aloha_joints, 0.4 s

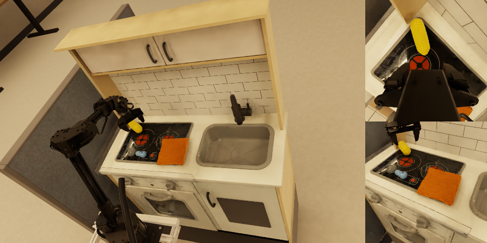R joints 16 17 8 8 48 -31, 369 116 87, 25 14 -96, 66 -75 6, 56. Camera -212 -495 748, 60 43 -68, 26 -90 -34
[0.277, 0.303, 0.134, 0.134, 0.832, -0.535, 1.00]

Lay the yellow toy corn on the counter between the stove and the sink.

[0.350, 0.405, 0.016, 0.101, 0.812, -0.307, 1.00]
